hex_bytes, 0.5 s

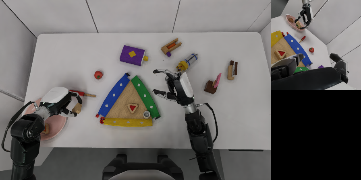R 56 675 254, -96 20 19, 0 -67 74, 66, tips -14 109 173, -12 198 169, -14 119 104, -35 126 109, -55 129 107. L -268 763 177, 35 91 -20, 26 11 96, 41, tips 3 118 176, 1 182 172, 10 120 106, 31 124 110, 49 127 105. Camera 849, -3 95 32, 100 3 0

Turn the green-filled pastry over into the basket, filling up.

8968548D193A72E62169D8048297FE8057D780380080080080080080080080080057B99C80E8B73DF8FFAA7800800800800800800800800800800800800800800800
